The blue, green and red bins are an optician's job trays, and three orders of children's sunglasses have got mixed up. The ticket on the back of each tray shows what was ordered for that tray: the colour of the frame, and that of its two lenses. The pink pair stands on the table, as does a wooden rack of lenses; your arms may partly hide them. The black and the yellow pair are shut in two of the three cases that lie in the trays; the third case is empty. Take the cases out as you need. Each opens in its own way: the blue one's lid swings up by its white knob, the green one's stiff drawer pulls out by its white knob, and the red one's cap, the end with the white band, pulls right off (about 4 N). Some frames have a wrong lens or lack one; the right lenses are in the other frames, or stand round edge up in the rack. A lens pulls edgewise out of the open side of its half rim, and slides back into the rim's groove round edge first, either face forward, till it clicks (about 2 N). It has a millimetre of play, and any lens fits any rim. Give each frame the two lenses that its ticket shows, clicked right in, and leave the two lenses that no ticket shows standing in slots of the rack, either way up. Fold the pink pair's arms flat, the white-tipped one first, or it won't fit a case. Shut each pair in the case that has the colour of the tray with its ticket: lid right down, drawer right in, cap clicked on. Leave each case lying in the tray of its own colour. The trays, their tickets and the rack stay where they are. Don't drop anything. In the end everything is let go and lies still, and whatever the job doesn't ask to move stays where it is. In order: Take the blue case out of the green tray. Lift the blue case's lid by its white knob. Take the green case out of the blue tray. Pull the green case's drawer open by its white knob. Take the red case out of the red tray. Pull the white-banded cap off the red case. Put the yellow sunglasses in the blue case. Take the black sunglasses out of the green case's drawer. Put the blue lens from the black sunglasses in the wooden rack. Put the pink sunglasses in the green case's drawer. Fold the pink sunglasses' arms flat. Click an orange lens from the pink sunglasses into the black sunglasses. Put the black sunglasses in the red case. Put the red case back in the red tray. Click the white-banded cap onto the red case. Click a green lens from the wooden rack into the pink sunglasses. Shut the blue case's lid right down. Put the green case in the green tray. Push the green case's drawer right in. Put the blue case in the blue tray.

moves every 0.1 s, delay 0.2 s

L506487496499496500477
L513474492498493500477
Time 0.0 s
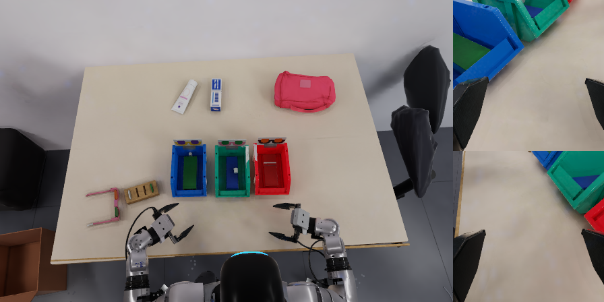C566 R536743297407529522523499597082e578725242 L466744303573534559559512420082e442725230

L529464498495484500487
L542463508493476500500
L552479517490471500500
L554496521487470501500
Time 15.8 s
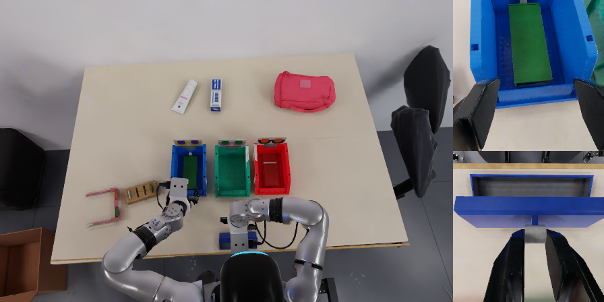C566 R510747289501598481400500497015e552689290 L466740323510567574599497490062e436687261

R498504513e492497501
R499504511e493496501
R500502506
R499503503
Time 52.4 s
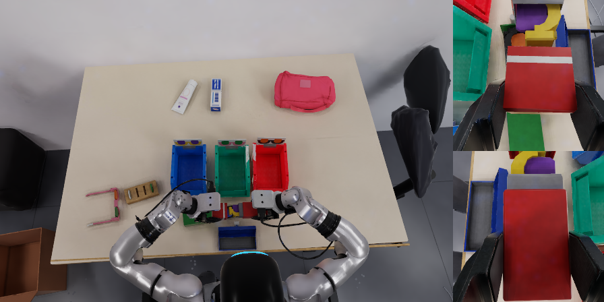C566 R520732302431573496496502600045e579698272 L494732302569572501503499400045e436699267

R503502501 L498497503
R502502501 L498497503
R502502501 L499498503
R502502501 L499498503
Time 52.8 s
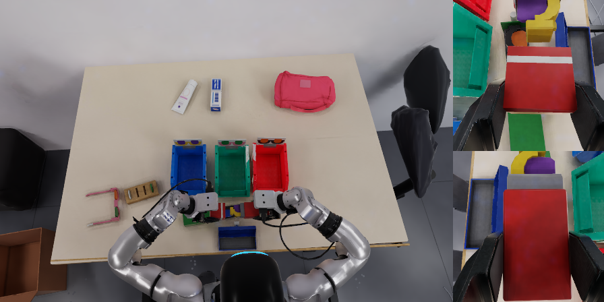C566 R521732302431573496496502600045e580698271 L493732302570572501503499400045e436699267

R502502501 L499498503
R501501501 L500498502
hold
hold
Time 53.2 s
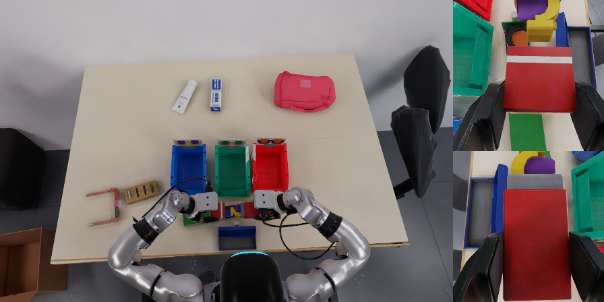C566 R521733302432573497497502600045e580698271 L493732303570572502503499400045e435699266

hold
hold
L478509493500494499490
L456520486500488498490
L444524481501485496490
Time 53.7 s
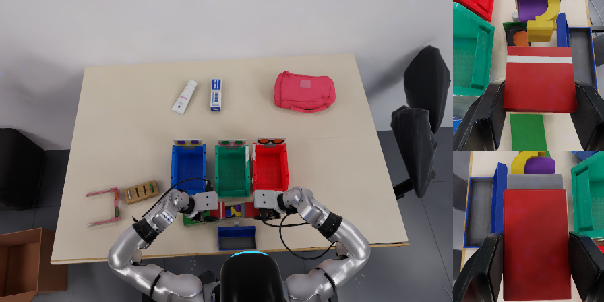C566 R521733302432573497497502600045e580698271 L490733303569572504506499400045e434697262

L450517483505487494490
L449515487506486494490
L448515488506485494490
L445518488505484494490
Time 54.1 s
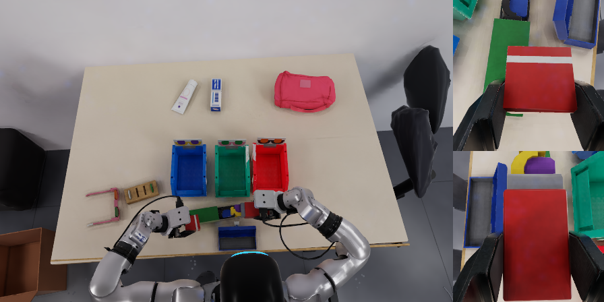C566 R521733302432573497497502600045e580698271 L470743294568572514524496403045e430691248

L442522486504483495490
L457525489503488497490
L473528491500493499490
L487523493498497501490
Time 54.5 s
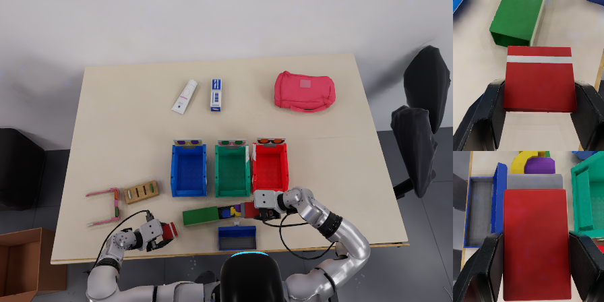C566 R521733302432573497497502600045e580698271 L452750289568566531542500409045e429690244

L492518492497499502490
L496510492497499501490
L498507493
L499505494497500500514
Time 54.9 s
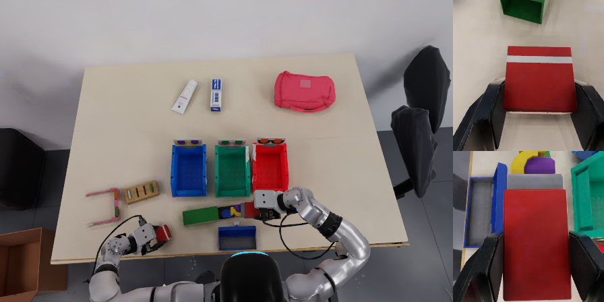C566 R521733302432573497497502600045e580698271 L447756289567565535545501411045e429697242

L498505493497500500513
L499505493497499500510
L499505493497499500500
L499503495
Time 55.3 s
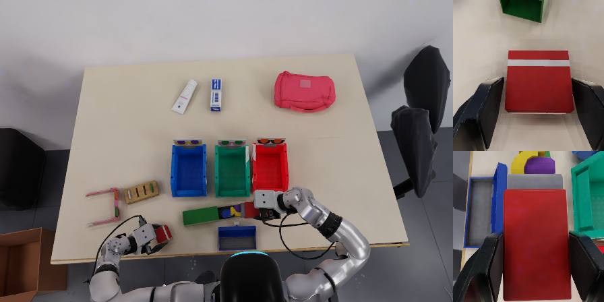C566 R521733302432573497497502600045e580698271 L447757288568565535545501411057e429698242

L499501498
hold
hold
hold
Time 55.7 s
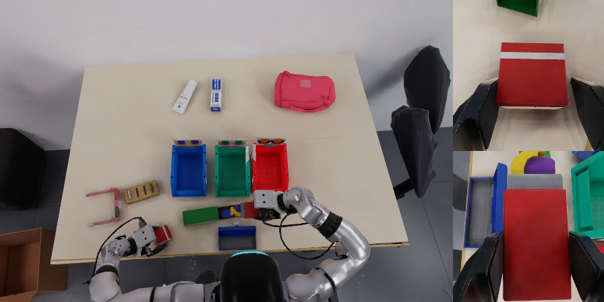C566 R521733302432573497497502600045e580698271 L447758287567566534545499411057e429698242

hold
hold
R494499500 L495493497
R488499500 L490486495
R490499500 L487475494504502500500
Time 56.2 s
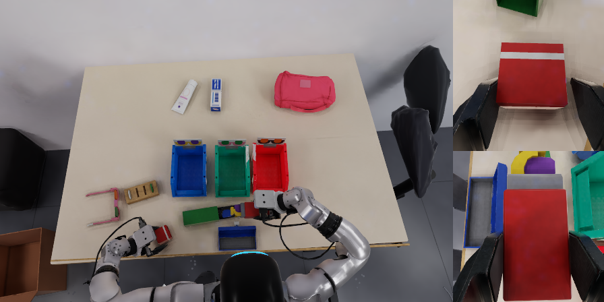C566 R521733302432573497497502600045e579698272 L446757287567566533546498411057e429696242

R496501498 L487467496508503500500
R499501497 L499469499518508500500
R499500497 L511474504527512499500
R499500497 L519478505532515499483
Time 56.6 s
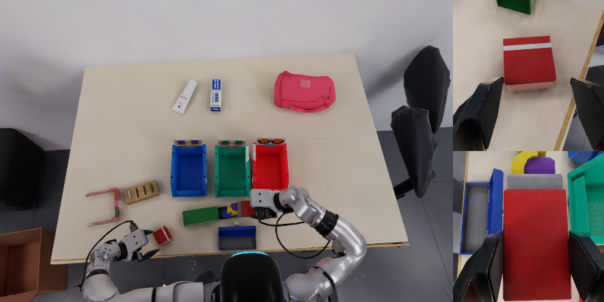C566 R519733303432574498498501600045e578699273 L442749283568565535543504410057e429691241

R499500497 L520480502531516501483
R499500498 L520481500530516501490
L520481499530517501500
L521482499530517501500
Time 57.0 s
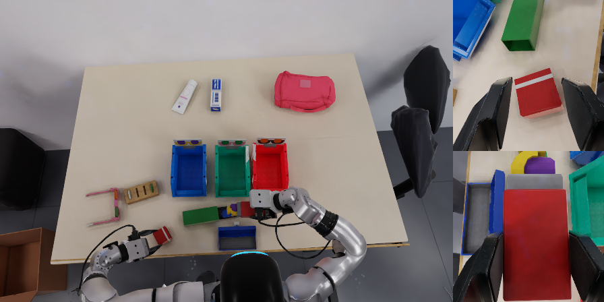C566 R518732302432573497498501600045e578699273 L448741285574550545527538412040e429691240

L523483500530517501500
L531485505530516501500
L538487510530516502500
L545489516531516502500
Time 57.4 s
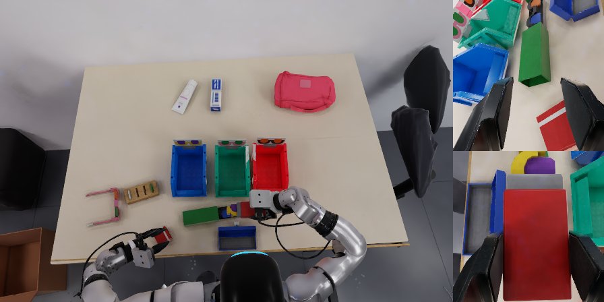C566 R518733302432573497498502600045e578699273 L456736286582534546512568428040e430698237

L547490519531516503500
L549492518530515503500
L549493517529515503500
L549494517529515503500
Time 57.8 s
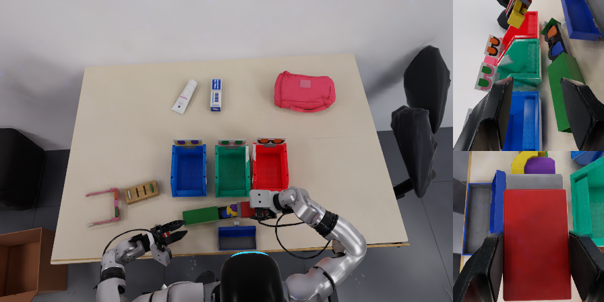C566 R518733302432573497498502600045e578699273 L471732292589519540502588453040e432709238

L549494517529515503500
L538496511523512503500
L527498506517509503500
L513500502509505502500
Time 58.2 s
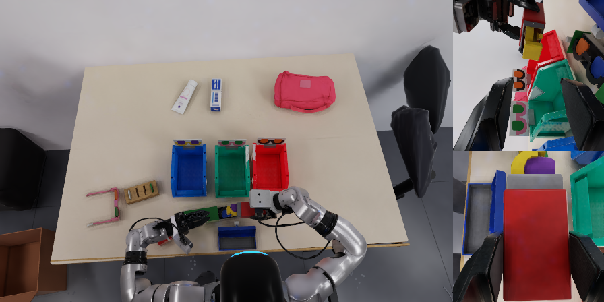C566 R518733302432573497498502600045e578699273 L489729300595508529495599487040e439723247

L507499501505503501500
L503497500
L503496500
L503495499
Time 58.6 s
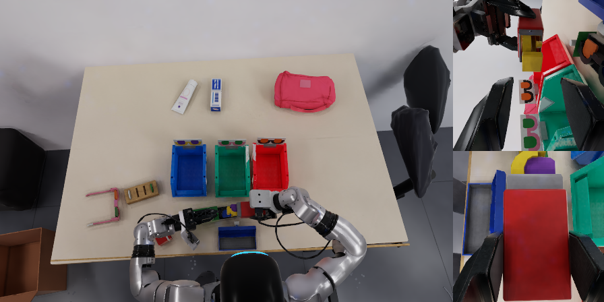C566 R518733302432573497498502600045e578699273 L493729301596509525491600497040e443726251

L503495499
L503496499
L502497500
L501498500
hold
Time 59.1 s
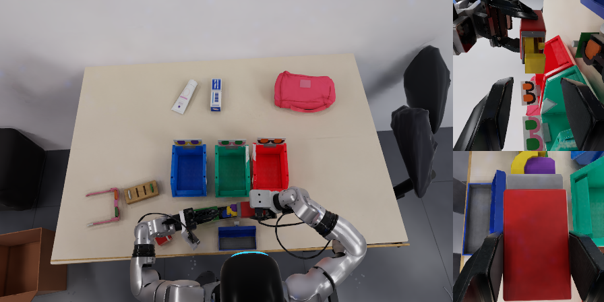C566 R518733302432573497498502600045e578699273 L493728301597508524492600498040e443726251

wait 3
L507501502500499499491
L512502503500499499491
L512503503499499500495
L510504502
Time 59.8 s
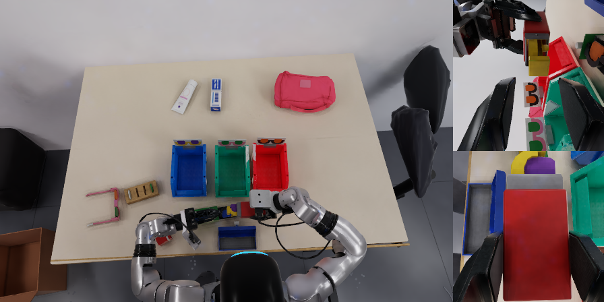C566 R518733302432573497498502600045e578699273 L496728301597506525494600500032e444727252

L510502502
L510502502
L507502501
L507502501
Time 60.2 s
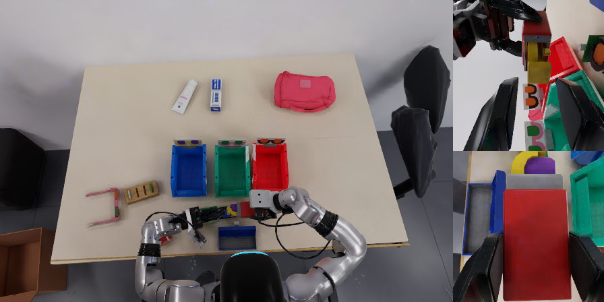C566 R518733302432573497498502600045e578699273 L498728302597507525493600499031e445728252

L508502501
L509502501
L507502501
L505502500500500501468
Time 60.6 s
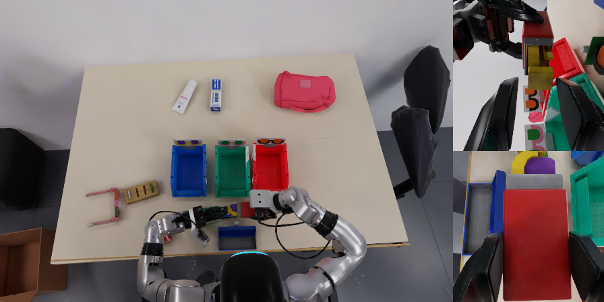C566 R518733302432573497498502600045e578699273 L501728303597506525494600499031e446729253

L503502500500500501468
L502502499500500500480
L501502499499500500480
L501502499499500500480
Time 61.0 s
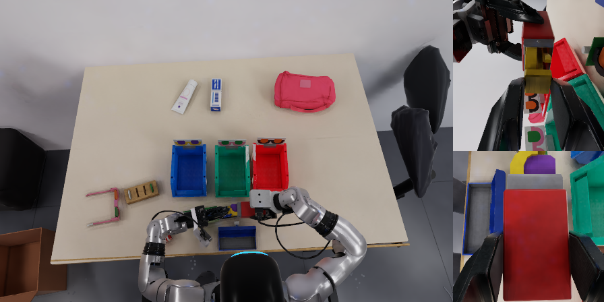C566 R519733302432574497498502600045e578699273 L502729303597507525493600499020e447729253

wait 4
R504500500 L493500499
R509500500 L485499499
R514501501 L478499500
R517502503 L475499501
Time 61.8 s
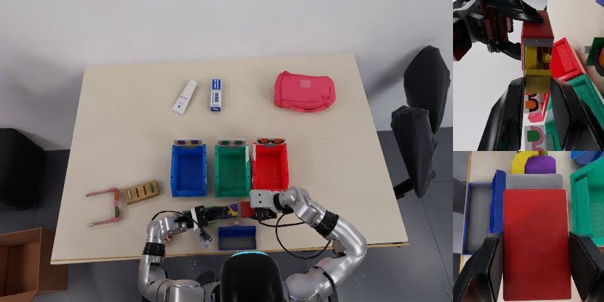C566 R519732302432573497497501600045e579699273 L501729303597506525494600499020e446729253

R515502503 L477499501
R514502503 L479499502
R512501503 L482499502
R510501503 L487500502
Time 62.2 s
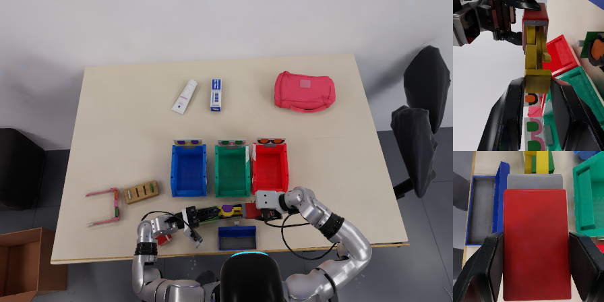C566 R523733301431572496496502600045e581698270 L494728302597506524494600498021e443726253

R509501503 L489500502e492490501
R509502503 L489500502e491489501
R510502502 L489501502
R510502503 L490501502
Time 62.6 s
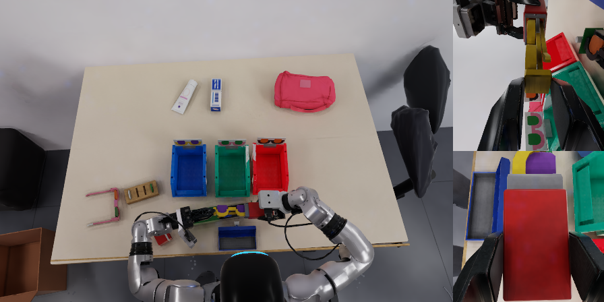C566 R525733302431572496495502600045e581697269 L490728302597506524494600498021e441724253

R510502502 L488500502
R508502503 L490500502
R506501503 L493500503
R505502502 L495497503e495493501
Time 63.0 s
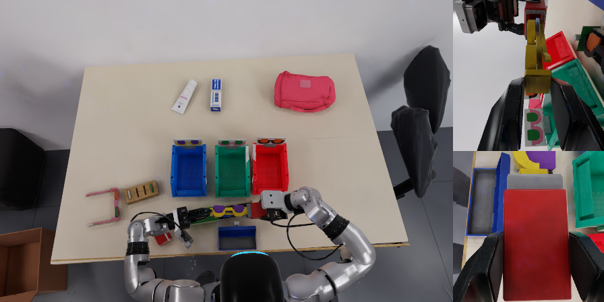C566 R526733302431572496496502600045e582697268 L488728302597506525494600497021e440722253

R505502502 L496497503e495493501
R505502502 L497498502
R504502501 L499497502
R503502500 L498497502
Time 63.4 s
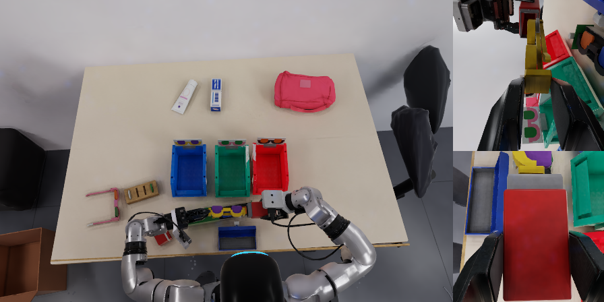C566 R527733302431572497496501600045e582697268 L487729301597507524493600497021e439721253

L498497502
L498498501
hold
hold
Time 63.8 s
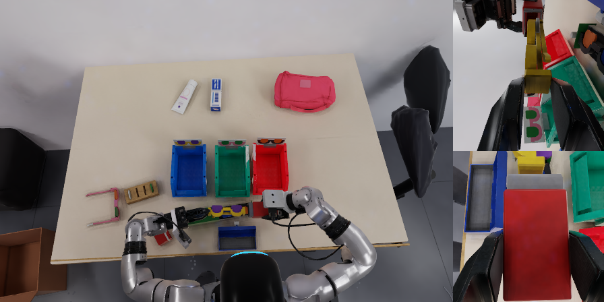C566 R527733302432573497497502600045e582697267 L487728302597507525493600498021e439721253

hold
hold
R514517499500511499490
R529535497499523497490
R535543494499529496490
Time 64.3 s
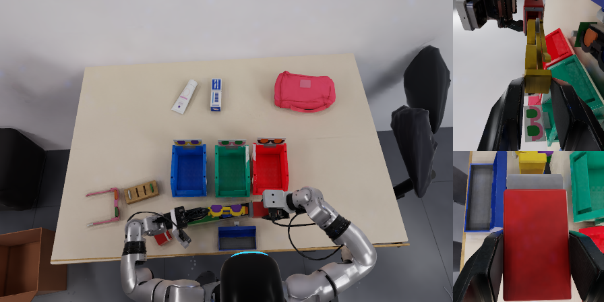C566 R530735303433574500502502600045e584697265 L487728302597507525493600498021e439721253

R531540495501529497490
R519533499502520499490
R508528501502511501490
R499518502502503502490
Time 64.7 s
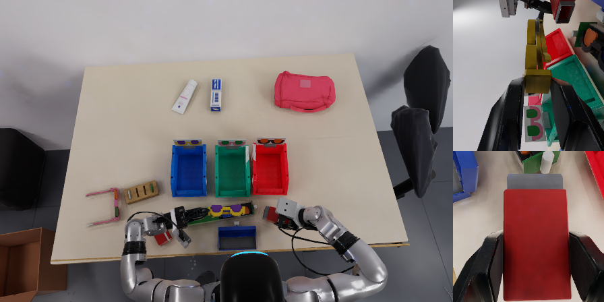C566 R543752300442579521537502593045e587698256 L487728302597507525493600498021e439721253

R501514499
R500506499
R499504498
R498503497499500500514
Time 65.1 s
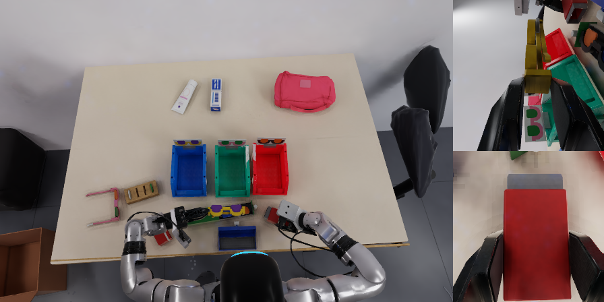C566 R543756301442577525540501592045e587700255 L487728302597507525493600498021e439721253

R498503497499500500513
R498502497498500500510
R498502496
R498501497
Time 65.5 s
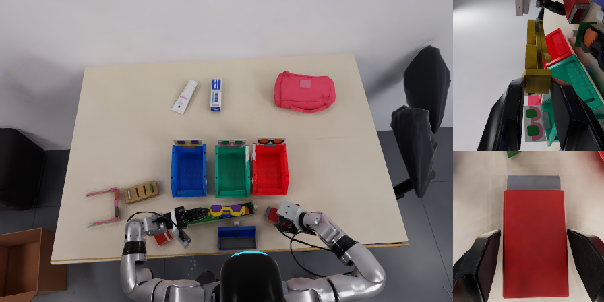C566 R543757301442578525540501591057e587701255 L487728302597507525493600498021e439721253

R498500499
hold
hold
hold
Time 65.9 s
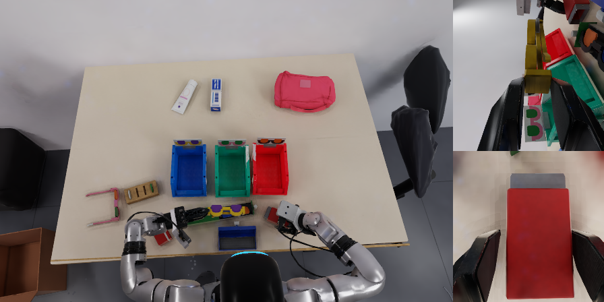C566 R543757301442578524540501592057e587700255 L487728302597507525493600498021e439721253

hold
R504492498
R508484496
R508469495501499501500
R506461495500498501500
R486452498499494499500
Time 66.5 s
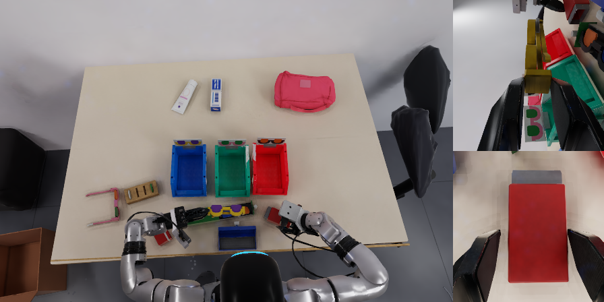C566 R546752300443579524540501592057e587696255 L487728302597507525493600498021e439721253

R467448502499491496500
R457448501498489494479
R461453498495490492479
R459463499494490490489
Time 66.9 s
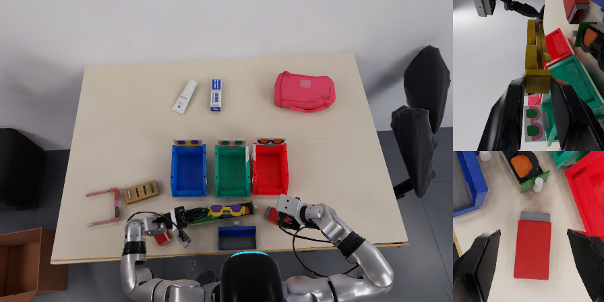C566 R535732301442579519527497596047e584690261 L487728302597507525493600498021e439721253

R455473500493490488500
R450490504493489486500
R447501508494489486500
R460507511496492489500
